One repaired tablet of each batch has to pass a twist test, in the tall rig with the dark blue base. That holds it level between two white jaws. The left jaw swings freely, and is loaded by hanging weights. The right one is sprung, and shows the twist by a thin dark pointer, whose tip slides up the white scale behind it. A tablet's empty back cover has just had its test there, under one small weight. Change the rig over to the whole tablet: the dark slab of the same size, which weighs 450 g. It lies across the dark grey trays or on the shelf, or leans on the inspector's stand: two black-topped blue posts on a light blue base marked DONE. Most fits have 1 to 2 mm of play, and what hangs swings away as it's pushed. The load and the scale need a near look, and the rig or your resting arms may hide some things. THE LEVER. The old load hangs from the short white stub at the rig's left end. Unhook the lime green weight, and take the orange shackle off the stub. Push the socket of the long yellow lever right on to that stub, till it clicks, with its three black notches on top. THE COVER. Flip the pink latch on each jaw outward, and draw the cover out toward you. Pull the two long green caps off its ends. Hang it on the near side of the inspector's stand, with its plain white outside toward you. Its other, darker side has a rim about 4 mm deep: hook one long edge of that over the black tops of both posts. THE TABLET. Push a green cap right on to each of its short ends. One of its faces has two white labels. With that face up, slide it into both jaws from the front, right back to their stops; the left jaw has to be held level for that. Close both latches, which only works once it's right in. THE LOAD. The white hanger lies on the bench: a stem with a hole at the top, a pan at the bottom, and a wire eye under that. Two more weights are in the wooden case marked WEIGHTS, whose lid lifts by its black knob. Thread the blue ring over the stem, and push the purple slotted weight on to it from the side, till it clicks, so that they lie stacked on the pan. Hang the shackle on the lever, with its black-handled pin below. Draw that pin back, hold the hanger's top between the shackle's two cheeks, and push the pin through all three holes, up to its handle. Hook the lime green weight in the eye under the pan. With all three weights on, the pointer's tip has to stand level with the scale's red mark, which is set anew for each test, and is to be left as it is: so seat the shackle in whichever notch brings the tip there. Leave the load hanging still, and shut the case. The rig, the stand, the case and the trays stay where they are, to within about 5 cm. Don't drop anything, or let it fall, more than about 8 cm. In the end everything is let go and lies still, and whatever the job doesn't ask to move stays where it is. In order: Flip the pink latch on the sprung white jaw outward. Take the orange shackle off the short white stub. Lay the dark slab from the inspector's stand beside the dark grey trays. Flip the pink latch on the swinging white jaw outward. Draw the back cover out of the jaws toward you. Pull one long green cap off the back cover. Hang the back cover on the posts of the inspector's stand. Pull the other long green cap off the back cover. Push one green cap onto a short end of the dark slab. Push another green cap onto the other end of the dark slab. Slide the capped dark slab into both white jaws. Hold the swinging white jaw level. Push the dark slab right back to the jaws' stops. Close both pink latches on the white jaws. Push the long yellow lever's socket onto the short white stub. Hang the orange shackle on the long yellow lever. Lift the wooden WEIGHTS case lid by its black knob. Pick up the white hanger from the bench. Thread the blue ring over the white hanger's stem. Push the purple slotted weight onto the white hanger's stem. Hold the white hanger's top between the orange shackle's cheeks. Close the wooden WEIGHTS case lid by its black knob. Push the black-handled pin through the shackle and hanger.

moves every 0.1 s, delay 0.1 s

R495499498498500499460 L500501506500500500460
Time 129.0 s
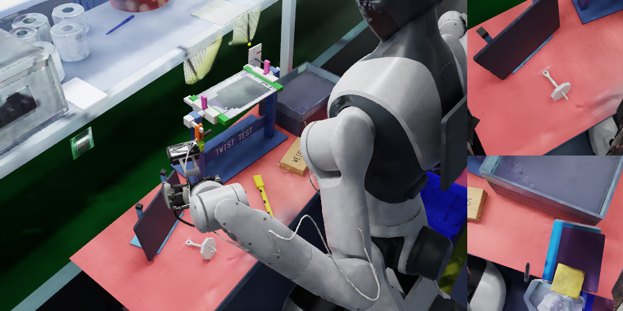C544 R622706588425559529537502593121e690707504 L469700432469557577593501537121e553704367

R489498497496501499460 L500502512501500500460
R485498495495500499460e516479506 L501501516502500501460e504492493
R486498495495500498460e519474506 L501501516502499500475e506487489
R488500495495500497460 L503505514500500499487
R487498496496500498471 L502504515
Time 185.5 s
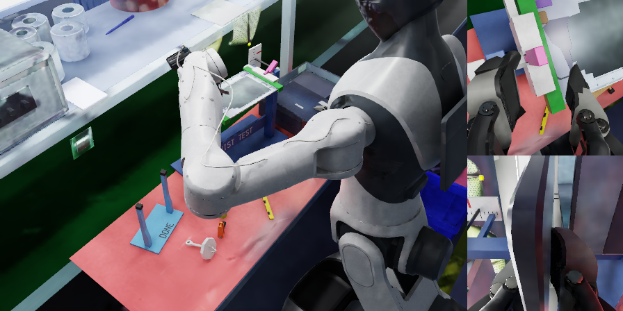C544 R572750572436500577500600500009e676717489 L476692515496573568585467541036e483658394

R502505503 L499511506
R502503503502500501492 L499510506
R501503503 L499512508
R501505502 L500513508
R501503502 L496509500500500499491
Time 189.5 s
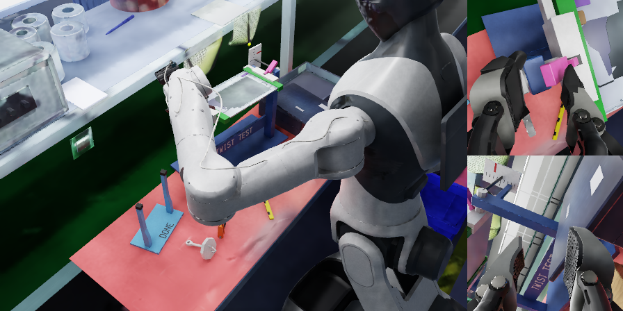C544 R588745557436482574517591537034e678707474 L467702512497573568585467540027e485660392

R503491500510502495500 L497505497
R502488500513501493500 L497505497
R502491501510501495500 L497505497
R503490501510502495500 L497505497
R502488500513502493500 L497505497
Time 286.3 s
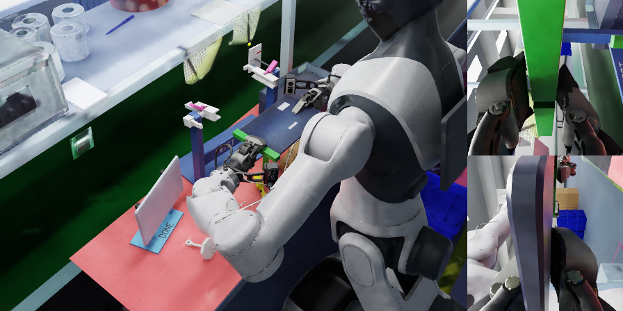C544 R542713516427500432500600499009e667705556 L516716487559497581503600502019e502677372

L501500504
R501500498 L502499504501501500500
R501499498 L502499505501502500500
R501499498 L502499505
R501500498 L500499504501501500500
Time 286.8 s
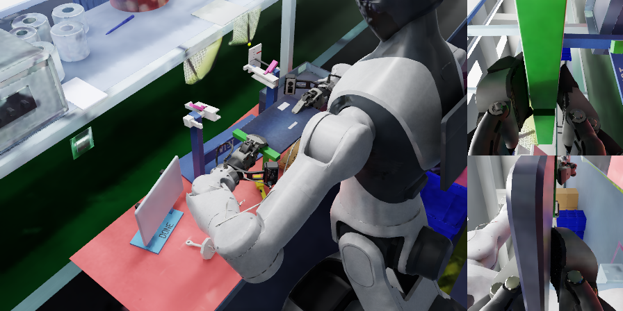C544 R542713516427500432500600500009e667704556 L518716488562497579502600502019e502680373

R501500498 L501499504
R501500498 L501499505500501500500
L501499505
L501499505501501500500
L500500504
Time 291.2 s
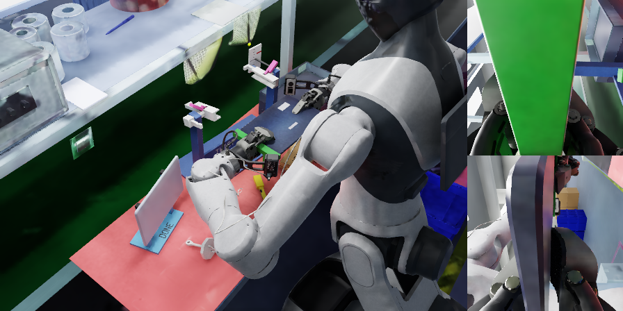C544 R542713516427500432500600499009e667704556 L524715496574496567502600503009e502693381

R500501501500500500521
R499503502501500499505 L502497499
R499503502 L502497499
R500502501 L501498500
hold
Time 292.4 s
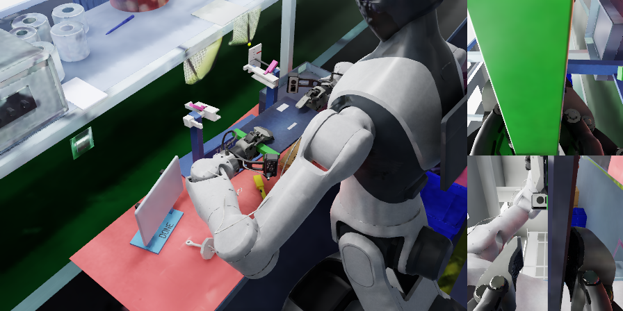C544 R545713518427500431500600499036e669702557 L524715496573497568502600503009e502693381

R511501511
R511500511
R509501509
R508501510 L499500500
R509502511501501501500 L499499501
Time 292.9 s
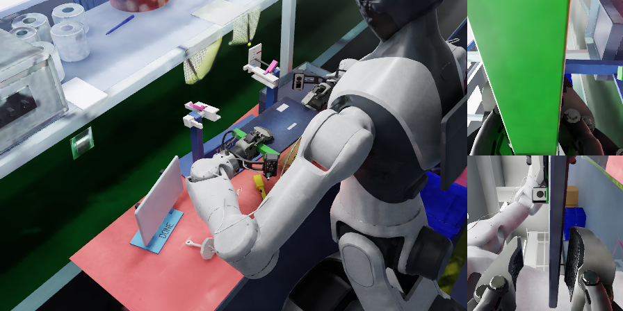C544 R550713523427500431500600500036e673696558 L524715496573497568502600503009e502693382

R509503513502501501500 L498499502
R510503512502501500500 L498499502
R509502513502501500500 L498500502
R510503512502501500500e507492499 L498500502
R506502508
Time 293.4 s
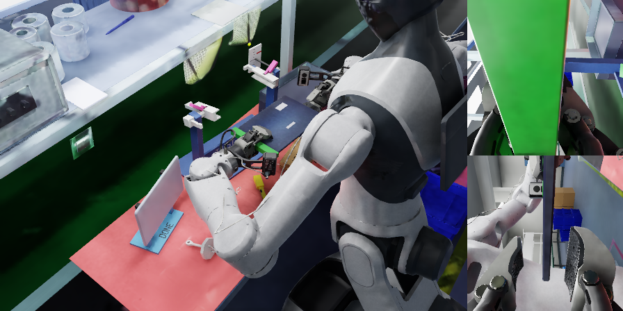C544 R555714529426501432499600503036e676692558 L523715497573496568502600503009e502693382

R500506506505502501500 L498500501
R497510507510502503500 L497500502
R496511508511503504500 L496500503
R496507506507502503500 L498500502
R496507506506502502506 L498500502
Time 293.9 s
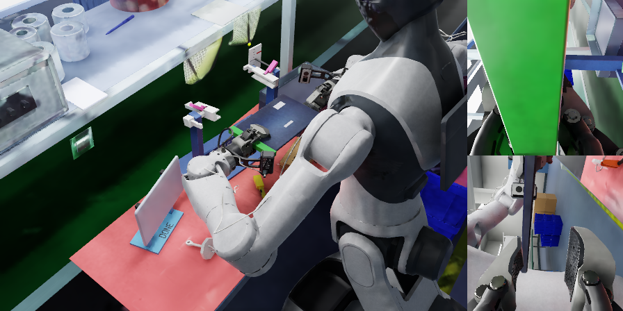C544 R555718532424507435496599515036e677691558 L521714498573496568502600503009e501694383

R495509507509503503506 L498500503
R495510508510503504500 L497499503
R497506505507502503500 L498500502
R496507505507503503500
R495509506509503503500
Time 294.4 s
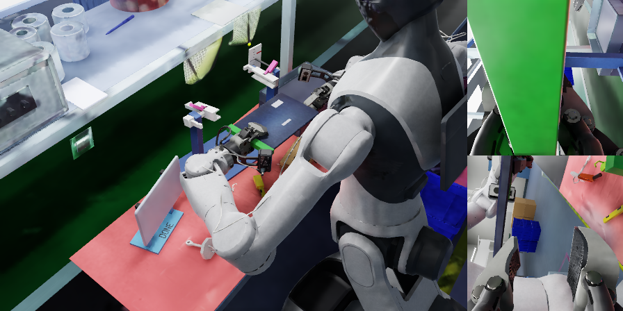C544 R553723535421513440493595530041e677692558 L520714499573496568502600503009e501695385

R495510506510503503500
R496506504506502503500
R496506502506502503500
R494511503510503503500
R494512501511503503500
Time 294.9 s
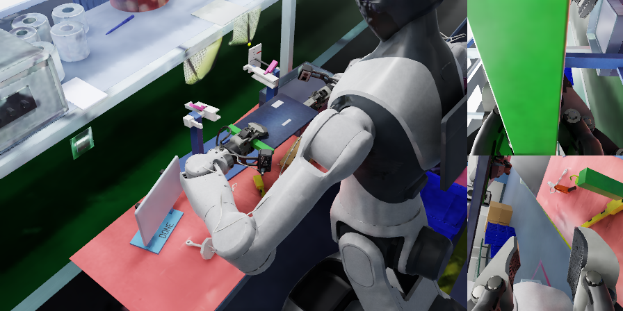C544 R551729538418519446491588546041e677693557 L520714499573496568502600503009e501695385

R497506499506501502500
R497507497505502501500
R495511497508503502500e501509493
R495513495509503502500e501511491
R495508497506502502500
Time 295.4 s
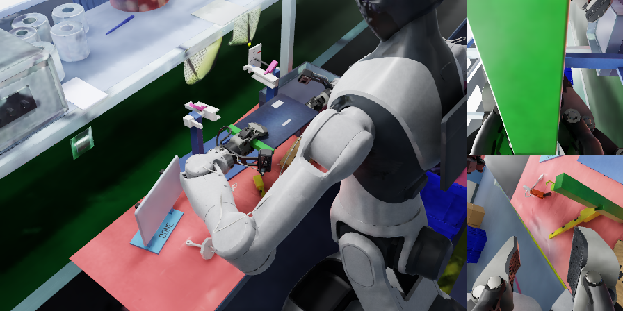C544 R549734538415525454491579561041e678695555 L520714499573496568502600503009e501695385

R495507496506502501500
R494509495508503501500
R495511492508503502500
R496510492507502502500
R496510492507502501500
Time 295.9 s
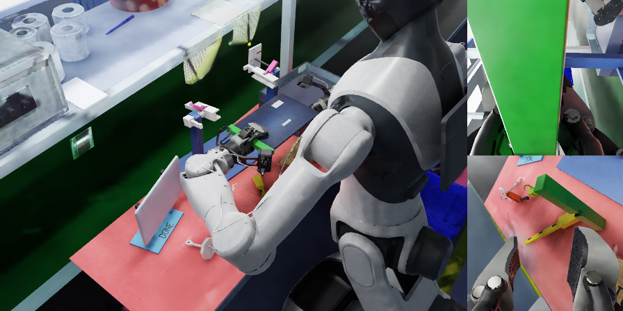C544 R547740537412530462492569572041e678699552 L520714499573496568502600503009e501695385

R494510492508503501500
R494511491507503501500
R495510491506502501500
R495510492507503502500
R494511492508503502500
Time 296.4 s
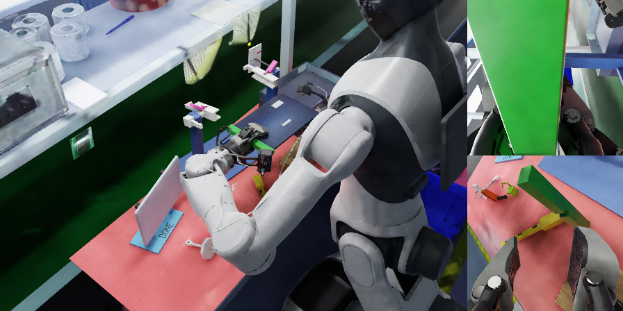C544 R544746535410534472496556582041e677702549 L520714499573496568502600503009e501695385

R495512490508503501500
R495509492507502501500
R495509491507502502500
R493510493509504502500e498514485
R494511491508504502500e498515484
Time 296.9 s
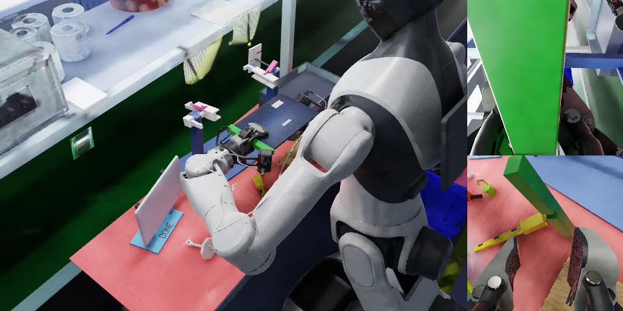C544 R542752532408536483499541591041e676707545 L520714499573496568502600503009e501695385

R495507492505503502500
R496507493506503502500
R495507494507503502500
R495507492506503502500
R495506494506503502500
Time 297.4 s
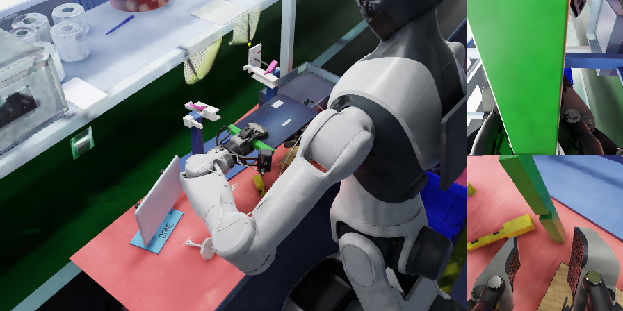C544 R539756530407535494504528596041e675712540 L520714499573496568502600503009e501695385

R496504494504502501500
R496503495504502501500
R496503496505502502500
R496504495504502502500
R497504495504502502500
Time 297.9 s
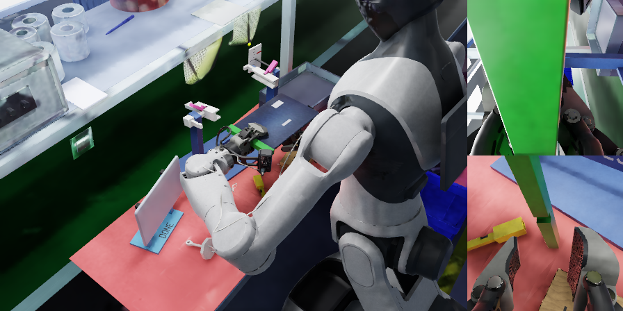C544 R537758529406533501508518598041e673715536 L520714499573496568502600503009e501695385

R497503495504502502500
R497503496503502502500
R497502496502501501500
R497502496502501501500
R497502497503502501500
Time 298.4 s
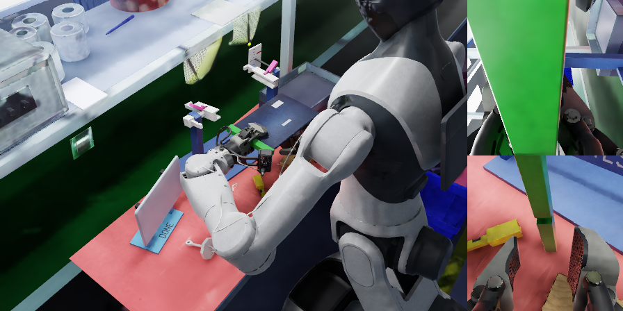C544 R536760527405531506510511599041e671718534 L520714499573496568502600503009e501695385

R497502497503502502500
R497501496503501502500
R497502496503501501500
R497502497503502501500
R497501497503502502500
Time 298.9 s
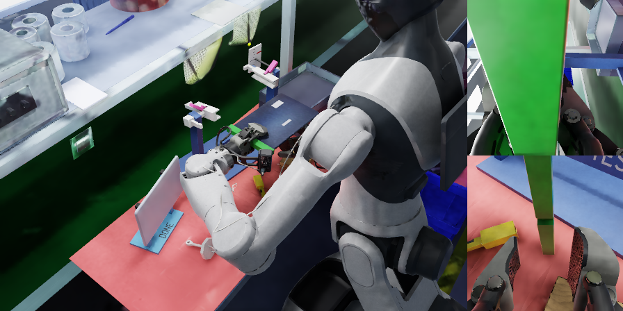C544 R535761527405529511513505599041e670720531 L520714499573496568502600503009e501695385

R497501496503501502500
R497502496503501501500
R498501498
R498499498
hold
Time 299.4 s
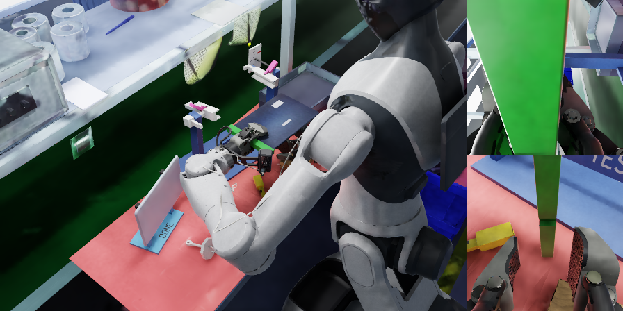C544 R534762526405527514515500599041e668721529 L520714499573496568502600503009e501695385

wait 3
R494501501
R489503503
R486503503
R485503503
R489502502
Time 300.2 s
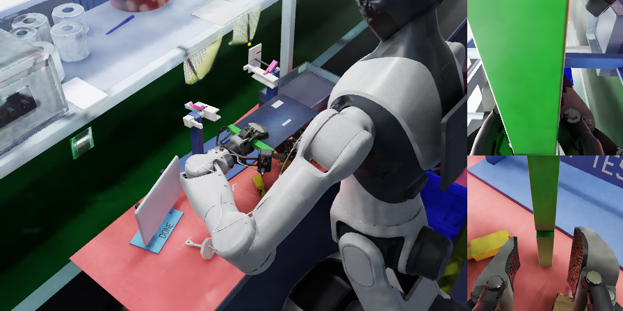C544 R530763527405526515515500599041e665723529 L520714499573496568502600503009e501695385

R489503501
R487504500
R485504501
R488503501
R494502500500499500466
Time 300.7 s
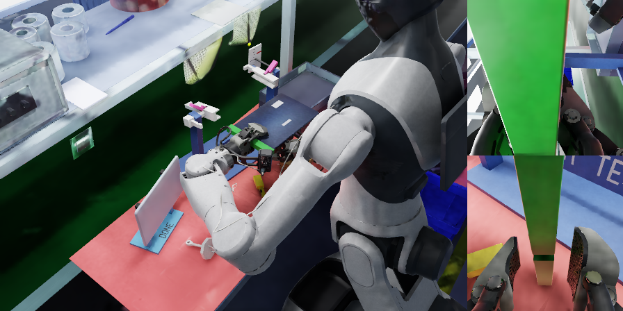C544 R524765528405526515515500599041e660726528 L520714499573496568502600503009e501695385

R498501499500499500466
R500500499500500500478
R500500499500500500490
R500500499500500500490
R500500499500500500490
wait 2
R505485504503497501490
R510469509507494502490
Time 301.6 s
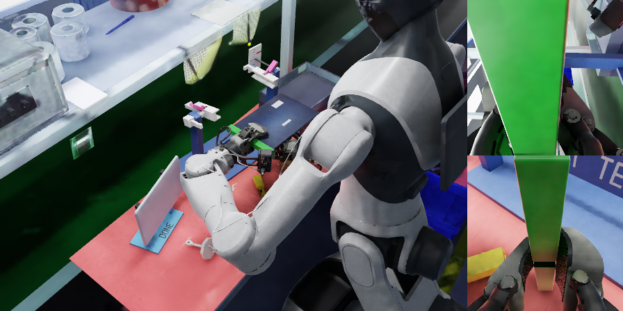C544 R522765528404526514515500599018e658726528 L520714499573496568502600503009e501695385

R512475513509494502490
R511488513509494502490
R511494512508494502490
R511493513508495502490e511490509
R508495510506497502490e508493505
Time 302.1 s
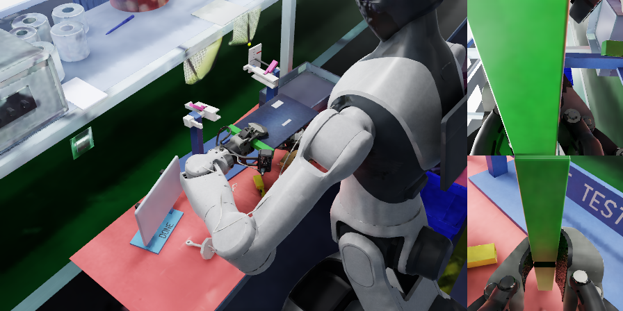C544 R528756532402521506503487599018e665720537 L520714499573496568502600503009e501695385

R508496509505497502490
R509495509507495501490
R511495512509494501490
R510492512509494503490
R507495510506497502490
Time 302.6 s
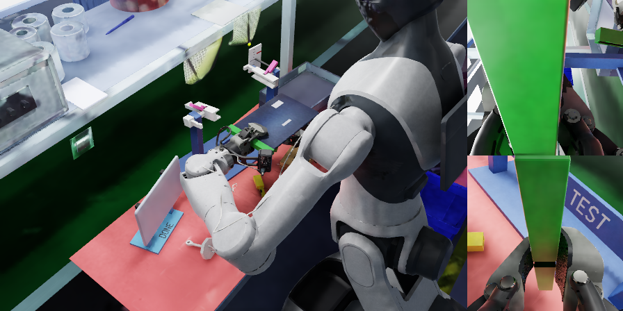C544 R532754535402518500496477597018e669716541 L520714499573496568502600503009e501695385

R511493512509495502490
R516488514514491504490
R518484517517490505490
R517483515517490505490
R515482511518491505490
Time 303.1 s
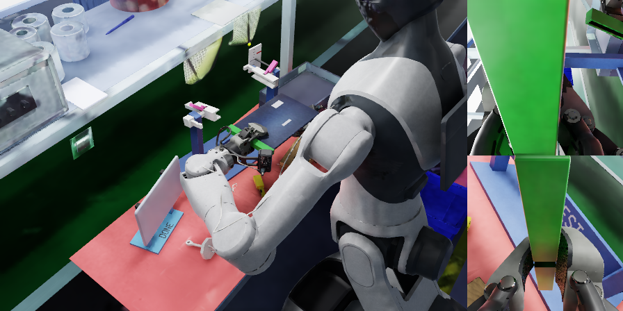C544 R539749539401512491486458590018e673708547 L520714499573496568502600503009e501695385

R513480508518492505490
R511479505517492506490
R511478505518492506490e508483507
R511478505518492506490
R512479505517492506490
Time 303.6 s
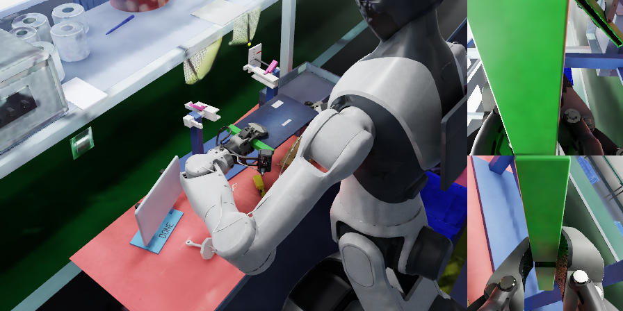C544 R546738541403507477479428566018e677697554 L520714499573496568502600503009e501695385

R512480505517492506490
R511479505518492506490
R510477503518492507490
R509476502517492507490
R508474499517492507490
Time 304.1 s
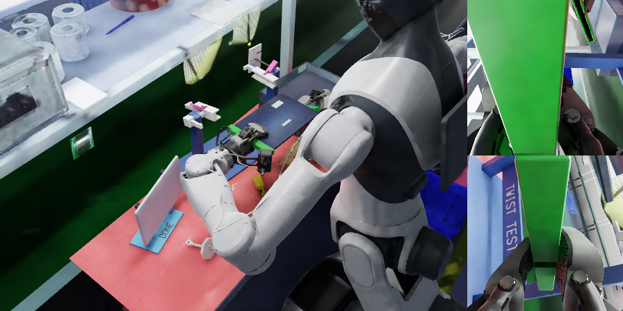C544 R551728542407505464480410538018e680687558 L520714499573496568502600503009e501695385

R507471496517491508490
R505468492516490509490
R503467490515490509490
R502465488515490509490
R502464487515490510490
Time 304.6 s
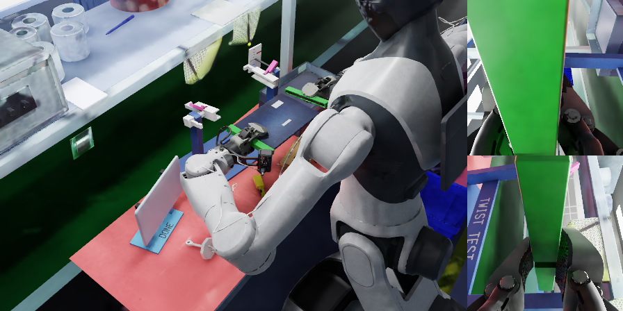C544 R554715539412504452489401512018e681678561 L520714499573496568502600503009e501695385

R501477493509494506490
R500491499503498502490
hold
hold
hold
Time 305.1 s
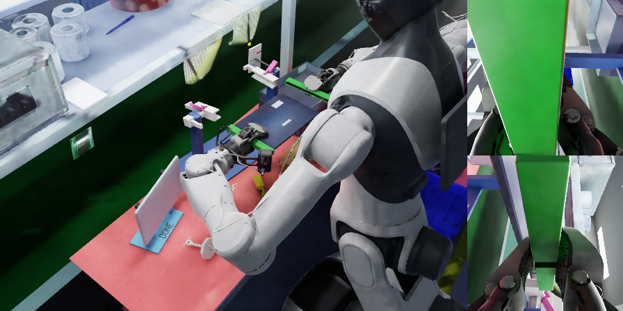C544 R555706535417504445497400498018e680676562 L520714499573496568502600503009e501695385

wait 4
R499506501499496500490
R498511502499493501490
R494512504498492503490
R494513502497492502490
R494509502497495502490
R494507500498495502490
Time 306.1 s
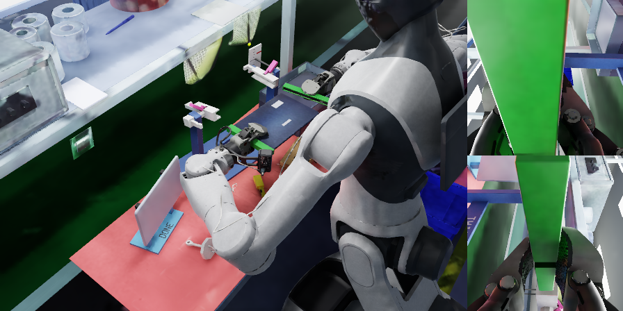C544 R554712536424502435498400499018e676688561 L520714499573496568502600503009e501695385

R494509498499494501490
R494506498499496501490
R494502496
R494501493
R494501492
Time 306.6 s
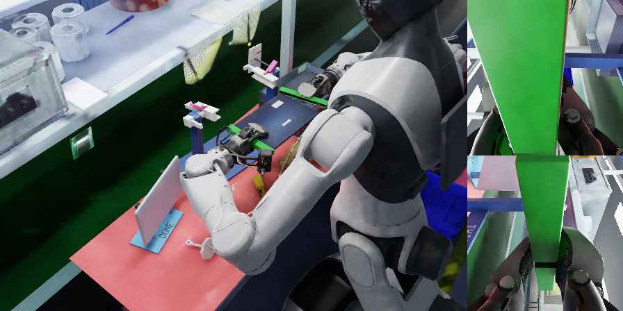C544 R552714536429500430500400501018e671695560 L520714499573496568502600503009e501695385

R495500492
R497500494
R500500494
R503500494
R504501494
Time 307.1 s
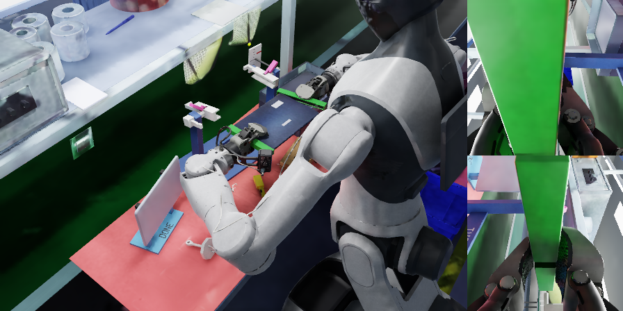C544 R550714534429500430500400501018e670697560 L520714499573497568502600503009e501695385

R504501495
R504501495
R504500495
R502501495499502500490
R500501494499504500490
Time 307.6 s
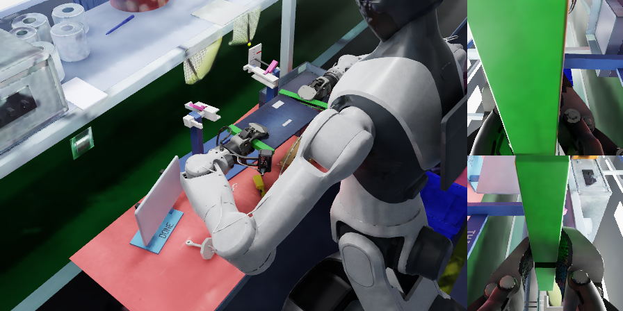C544 R552714532428500430500400501018e672695560 L520714499574497568502600503009e501695385

R500501494500504500490
R500501494500504500490
R500501494500504500490
R500501494500503500490
R500501494500504500490
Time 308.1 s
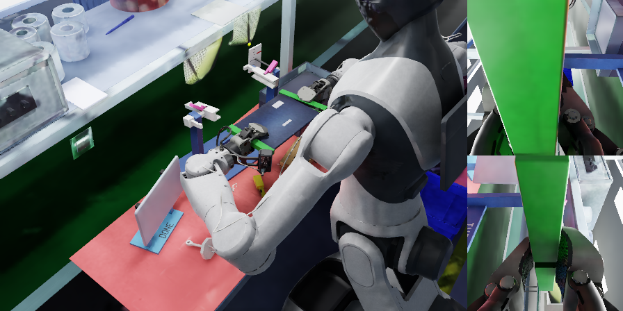C544 R551714531422499437500400501018e675693559 L520714499573497568502600503009e501695385

R500501493500505500490
R501500493500503500490
R501500493500503500490
R500500493500504500490
R500500493499503500490
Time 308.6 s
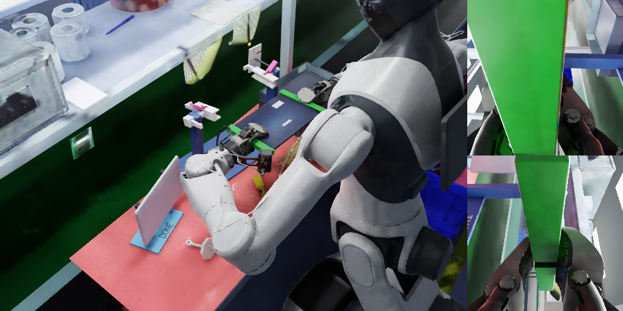C544 R550715530417499444500400501018e677691558 L520714499573497568502600503009e501695385

R501500494
R501500495
R501500496
R501500496
R501500496
R501500496
R501500496
R501500496
R500500495500499500509
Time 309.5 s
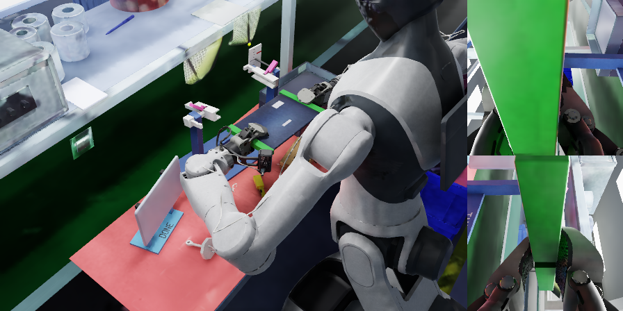C544 R549715530416499446500400501018e678690558 L520714499573497568502600503009e501695385

R499500494
R498500494500498500500
R497500495500497500500
R496500496
R496500497499498500500
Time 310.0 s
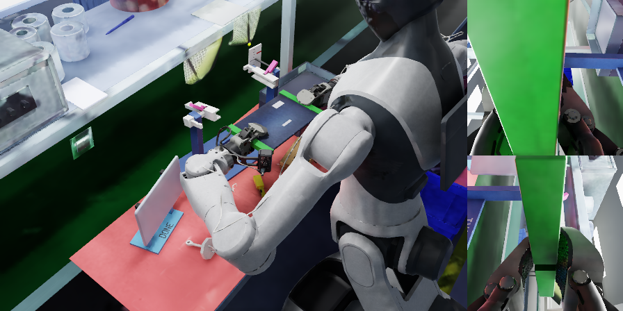C544 R549715528417500444500400501019e677692558 L520714499573496568502600503009e501695385

R497500497
R497500497500499500500
R496500496500498500500
R496499496
R496499496499498500500 L502499499
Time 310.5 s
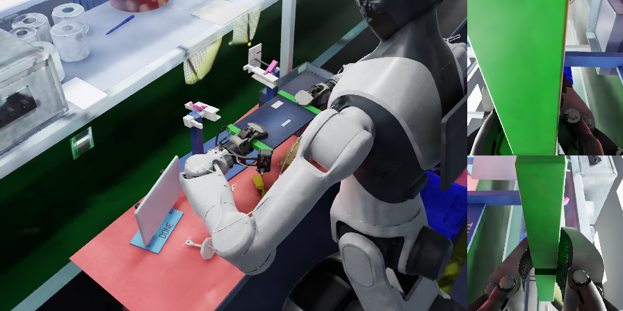C544 R547715527419500442500400501019e675694558 L519714499573497568502600503009e501695385

R497500496 L502500499
R496499496499498500500 L503500499
R496500496 L503500499
R496499496500498501500 L503500499
R497499496 L503500499
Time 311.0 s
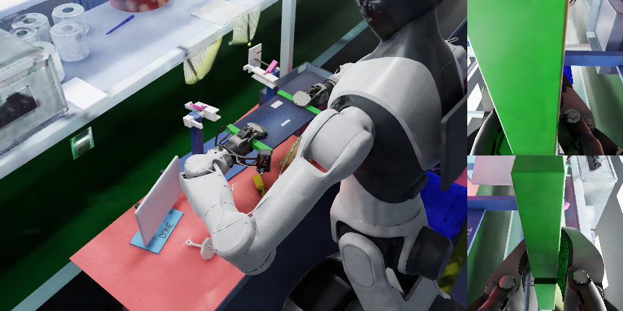C544 R546715525420500440499400501019e673696558 L519714499573497569502600503009e501695385

R496500497500498500500 L503500499
R496500496 L503500499
R496499496499498500500 L503500499
R496500498 L503500499
R495500500500499500500
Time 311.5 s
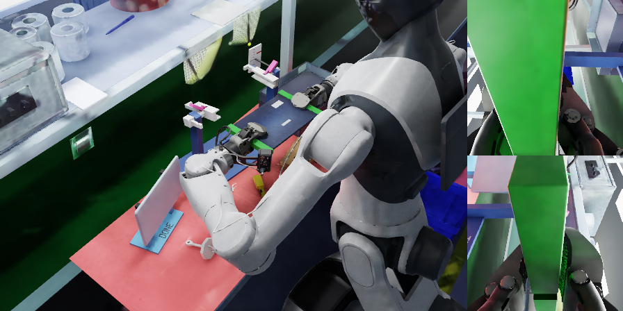C544 R545714523423500436500400501017e671699558 L519714499573497568502600503009e501695385

R496501499
R496500499500499500500
R496501499500498500500
R495500500
R495501500500499500500
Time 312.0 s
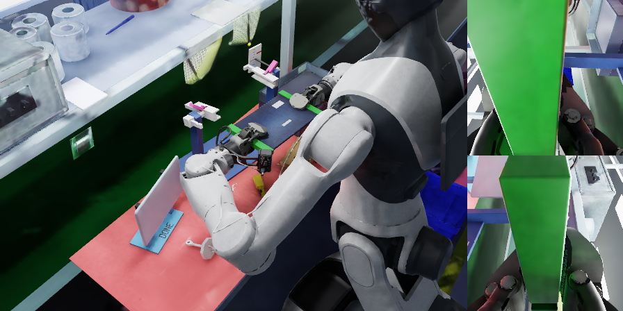C544 R543714522425500434500400501017e668701558 L520714499573496568502600503009e501695385

R496501499
R496501499500499500500
R496500498
R495500499500499499500
R495501499500498499500
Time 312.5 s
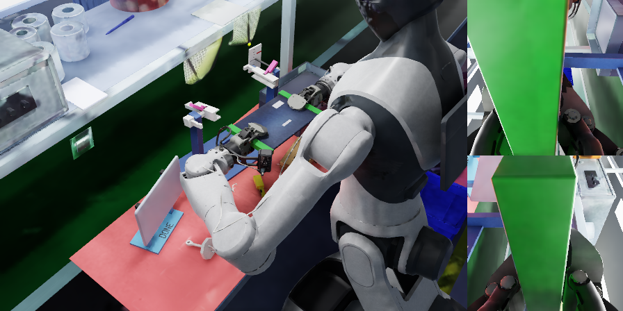C544 R542715521427500432499400501017e666703558 L520714499573496568502600503009e501695385

R496500499
R496500499500499500500
R496501499
R495501499500499500500
R496501499
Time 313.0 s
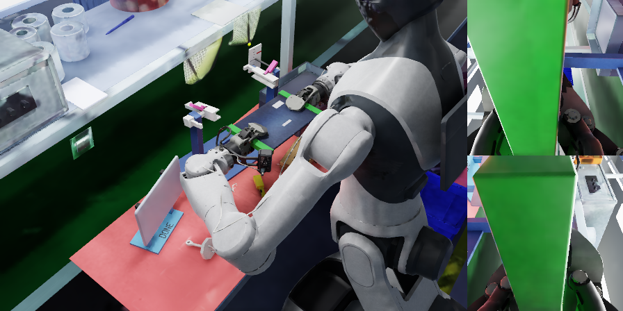C544 R540714519429500430499400501017e664704558 L520714499573496568502600503009e501695385

R495500499500499500500
R495500499500498500500
R495500499
R496501499500499500500
R497501499
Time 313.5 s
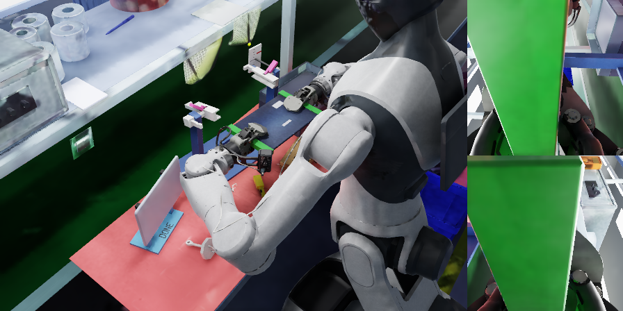C544 R539714519431500428499400501017e661706558 L520714499573496568502600503009e501695385

R498500500
hold
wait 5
R499500499500500500504 L501500501500500500514
hold
R498499499
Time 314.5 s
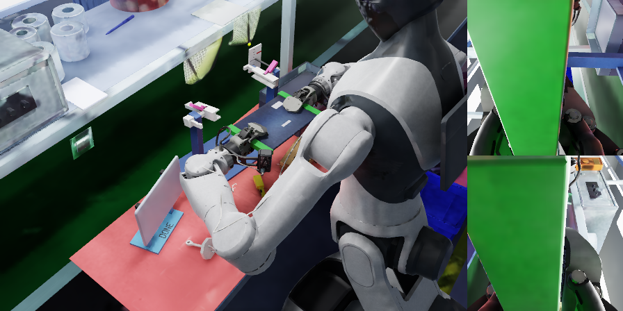C544 R539715518431501427498400500014e661706558 L519714499573497568502600503015e501695385

R498498498 L501500501500500500491
R498498498 L501500502500500500490
R497498498 L502500502500500500494
R497497497 L502500502
R497497496 L503500502
